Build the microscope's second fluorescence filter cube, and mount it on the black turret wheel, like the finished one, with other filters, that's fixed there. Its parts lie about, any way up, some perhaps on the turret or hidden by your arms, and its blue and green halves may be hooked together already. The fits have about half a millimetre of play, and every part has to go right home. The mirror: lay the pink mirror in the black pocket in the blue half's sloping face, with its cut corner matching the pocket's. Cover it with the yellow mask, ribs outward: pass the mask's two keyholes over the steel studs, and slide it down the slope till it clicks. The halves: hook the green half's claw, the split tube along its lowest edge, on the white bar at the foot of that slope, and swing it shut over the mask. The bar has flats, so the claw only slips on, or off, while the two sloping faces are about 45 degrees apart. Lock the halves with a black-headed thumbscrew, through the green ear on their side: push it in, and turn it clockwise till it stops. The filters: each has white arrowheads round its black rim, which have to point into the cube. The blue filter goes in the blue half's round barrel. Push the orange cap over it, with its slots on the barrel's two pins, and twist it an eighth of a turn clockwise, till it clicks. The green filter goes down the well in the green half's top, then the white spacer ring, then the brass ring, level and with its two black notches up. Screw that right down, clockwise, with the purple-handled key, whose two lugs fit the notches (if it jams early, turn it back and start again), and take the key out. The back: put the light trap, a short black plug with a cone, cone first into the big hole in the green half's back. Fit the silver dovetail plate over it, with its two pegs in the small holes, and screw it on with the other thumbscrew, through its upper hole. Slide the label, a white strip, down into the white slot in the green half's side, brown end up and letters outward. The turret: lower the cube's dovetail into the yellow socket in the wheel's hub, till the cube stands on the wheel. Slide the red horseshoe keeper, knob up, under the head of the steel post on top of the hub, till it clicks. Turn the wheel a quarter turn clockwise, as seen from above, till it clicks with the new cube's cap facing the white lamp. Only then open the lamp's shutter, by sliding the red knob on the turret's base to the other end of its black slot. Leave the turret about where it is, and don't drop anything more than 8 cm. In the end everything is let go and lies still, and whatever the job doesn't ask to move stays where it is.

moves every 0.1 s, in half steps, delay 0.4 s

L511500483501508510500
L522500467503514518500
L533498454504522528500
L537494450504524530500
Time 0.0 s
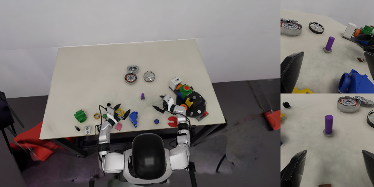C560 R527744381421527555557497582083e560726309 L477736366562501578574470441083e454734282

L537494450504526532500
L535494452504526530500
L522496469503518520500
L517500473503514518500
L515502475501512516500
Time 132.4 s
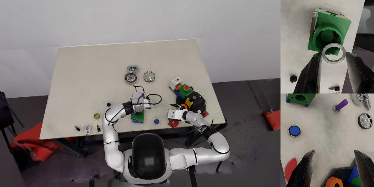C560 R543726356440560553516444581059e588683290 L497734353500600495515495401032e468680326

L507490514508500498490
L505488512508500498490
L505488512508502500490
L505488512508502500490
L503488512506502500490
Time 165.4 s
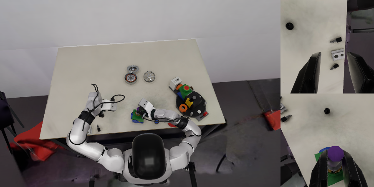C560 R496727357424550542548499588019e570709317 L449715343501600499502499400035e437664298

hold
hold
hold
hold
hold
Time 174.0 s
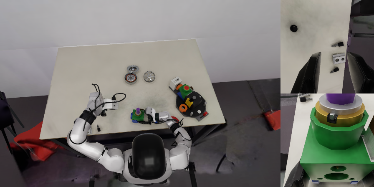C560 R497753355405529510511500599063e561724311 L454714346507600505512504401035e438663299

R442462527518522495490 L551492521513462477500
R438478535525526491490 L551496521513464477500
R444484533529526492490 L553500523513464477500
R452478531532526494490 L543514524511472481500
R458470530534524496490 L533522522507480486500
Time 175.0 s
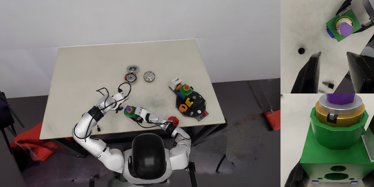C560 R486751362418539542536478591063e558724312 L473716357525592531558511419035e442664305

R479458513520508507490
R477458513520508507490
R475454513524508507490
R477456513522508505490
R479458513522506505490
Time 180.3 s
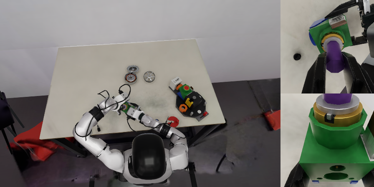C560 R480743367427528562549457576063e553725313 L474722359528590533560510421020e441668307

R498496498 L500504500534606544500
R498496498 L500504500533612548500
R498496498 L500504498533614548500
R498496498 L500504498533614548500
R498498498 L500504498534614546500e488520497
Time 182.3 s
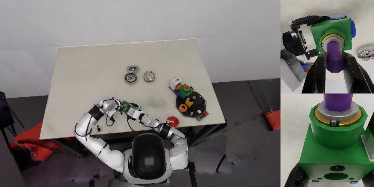C560 R480743367427528562549458576063e553725313 L475724358527590535441486580020e441670308

R496514492 L488520491498506500500
L494506500
R504496504
R504498504
R502498504
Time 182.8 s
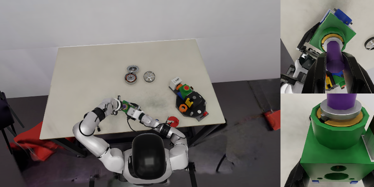C560 R480743367427528562549458576063e553725313 L474723359527589536489465593020e445659305

R502498504
hold
hold
L498500502500500500514
L500500500500500500513
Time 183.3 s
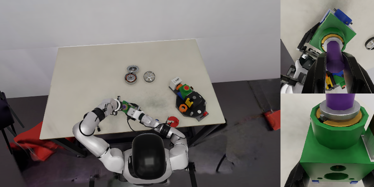C560 R480743367426527562549458576063e553725313 L474724359527589537490465593020e445659304

L502500498498500500509
hold
hold
hold
L500500500487460483500
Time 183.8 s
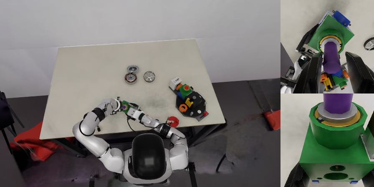C560 R480743367426527562549458576063e553725313 L474723359526589538490464593032e445659304

L500500500476420467500
L500500500466390456500
L502502496463384452500
L502502494463384452500e493518512
L504500494463384450500e487522509
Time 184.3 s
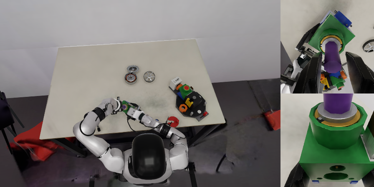C560 R480743367426527562549458576063e553725313 L474723359526589538469470591032e446659305

L506498494463384450500
L508494496465384450500
L506498496463382450500
L502500496463380448500
L504502494463382448500e471522484
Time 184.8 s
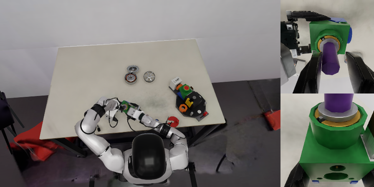C560 R480743367426527562549458576063e553725313 L474724359524590536410506543032e446662307

L502502494463382450500e471522484
L506500496463382450500
L508496496463384452500
L504500494461382450500
L502502494463382450500
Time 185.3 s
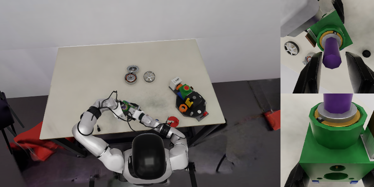C560 R480743367426527562549458576063e553725313 L473724359525590535426541447032e442663305

L502502494474422467500
L502502492485464485500
L504498496496492496500
L504498498
L504498500
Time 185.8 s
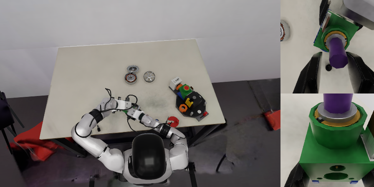C560 R480743367426527562549458576063e553725313 L474723360527590534505534406032e441664304

L506498498
L504498498
hold
hold
hold
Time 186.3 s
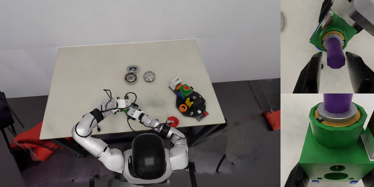C560 R480743367426527562549458576063e553725313 L474723359527590534509532406032e442664305

hold
L502500502500496504500
L504502502502490506500
L502502502502490504500
hold
L500502500500498500494
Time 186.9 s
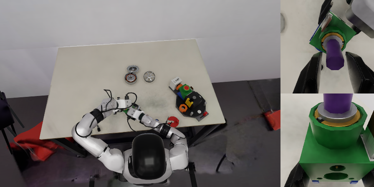C560 R480743367426527562549458576063e553725313 L475723359527590534509532406032e442664305

L500502500500500502494
L500502500498500502488
L500500500498500500488
L500500500500500500488
L498500502500500500489
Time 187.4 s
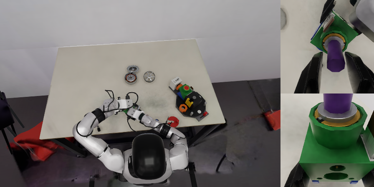C560 R480743367426527562549458576063e553725313 L475723360523590536513534407027e443663305

L500500502500500500494
L500500500500500500494
L500502500500500500494
L500504502500500500504
L500504502509538517500
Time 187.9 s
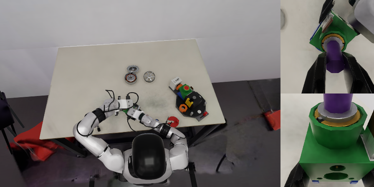C560 R480743367427527562549458576063e553725313 L475724359523591535512533406020e443663306

L500504502520576531500
L498504500528604544500
L498504498529610548500
L498504498527610548500
R498500496 L496504498527612550500e494516506
R498500496 L494504498527612550500e497516510
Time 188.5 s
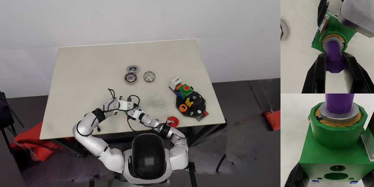C560 R480743368427527563549457576063e553725313 L476724360523591535476540412020e442664306

R498498498 L496500498529612550504
R498496498 L496498498529610548500
L496502498527610548500
L496504496516572533500
L494506498507534518500
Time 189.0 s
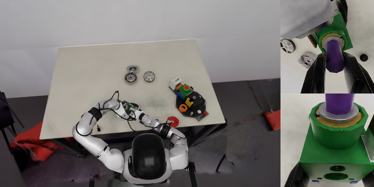C560 R480743367427527562549458576063e553725313 L476724360522590536410534471020e442666306

L494504498502508506500
L496504498
L496504498
L498506498
L496504498
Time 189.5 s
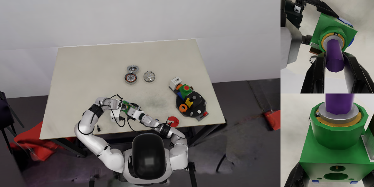C560 R480743367426527562549458576063e553725313 L476724359523590537403516520021e443665308

L496504500
L498502500
L498502500
hold
hold
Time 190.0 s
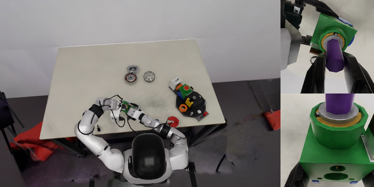C560 R480743367426527562549458576063e553725313 L476724359522590537403516521021e443665308

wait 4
L494492496500500502490
L492480492
L491468487
R504506504 L489460483
R508512504496502494490 L483454487498488496490
R514522507494504492490 L478452491498476492490
R520526509494506492490 L472464500499464488490
L479478509497460482490
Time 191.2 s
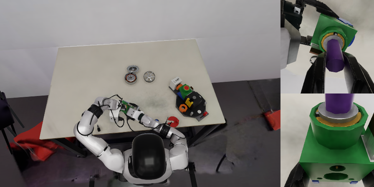C560 R478739366424522561549458576063e553725313 L474720358521590537403514521021e442664306

R486486493502496506490 L475494519497458482490
R490490495 L477500523499456482490
R492492498 L475506525499454484490
R496494498 L473510525499454484490
R498496500 L473512523499454484490
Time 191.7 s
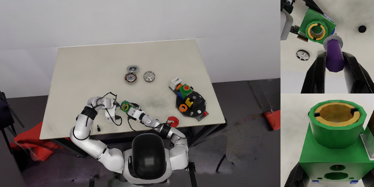C560 R481744368428528563549457576063e553725313 L466716357514591538401515499021e440663302

L471510522499454484490
L471510520499454486490
L469512518497454486490
L469512514497454486490e492518504
L469514514497454486490e492518504
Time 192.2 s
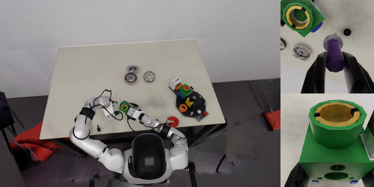C560 R480743367426527562549458576063e553725313 L457720361506592539410521463021e439665302

L473508515499456486490
L469506516501456488490
L469510512499456488490
L468514508497454488490
L470516506495454488490
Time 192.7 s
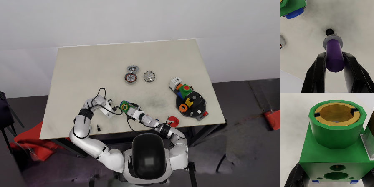C560 R480743367427527562549458576063e553725313 L447725362498594533429522433021e438669304

L470516504495454488490
L470516504495454488490
L468516502495454488490
L468518500495454488490
L468518498495454488490
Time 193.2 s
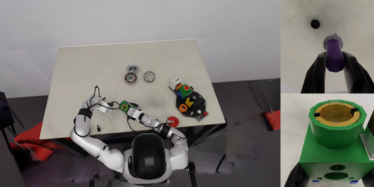C560 R480743367427527562549458576063e553725313 L439731361493597524456519412021e438671305

L470518496495454490490
L470518496495454490490
L470520494495454490490
L468520494495454488490
L474522499497458490490
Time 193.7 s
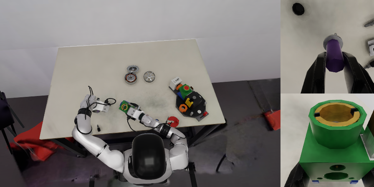C560 R480743367427527562549458576063e553725313 L431737358493599512487511401021e438675308

L478520503501464490490
L484516505502470492490
L488506507504478494490
L493504510504484496490
L493506510504488498490
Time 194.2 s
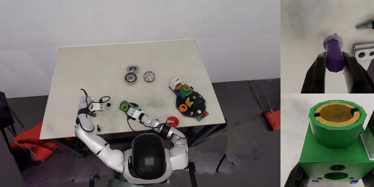C560 R480743367427527562549458576063e553725313 L425744355496600500517501402021e439680311

L495508510504488498490
L493508510504490498490
L493508510506488496490
L493508512506490498490
L495502512506492498490
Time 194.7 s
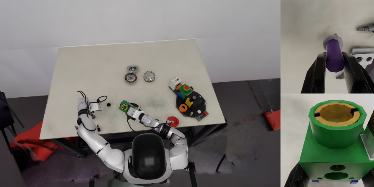C560 R480743367427527562549458576063e553725313 L424748354499600498528498404021e440685313

L497496512506496498490
L497492512506496500490
L497492512506496500490
L497494510506496500490
L495492510508496500490
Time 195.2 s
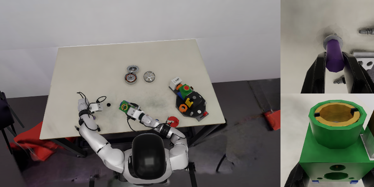C560 R480743367427527562549458576063e553725313 L423751353500600496533496406021e441688314

L498494508506498500490
L498496504
hold
hold
hold
